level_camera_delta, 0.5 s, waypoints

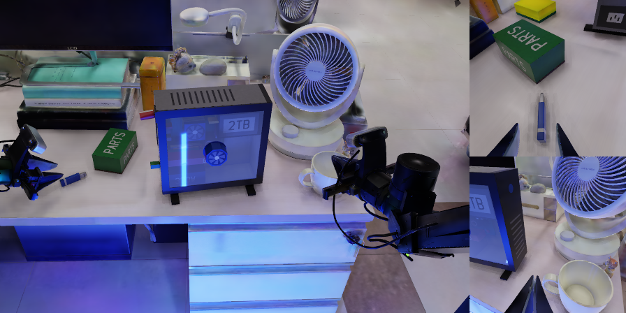R 225 523 634, -44 18 88, 89 -1 45, 0. L -362 648 709, 68 45 58, 60 10 -79, 31. Camera 699, 3 64 77, 100 -5 0

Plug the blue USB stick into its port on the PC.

R500500500500500500500 L494509498492499494501
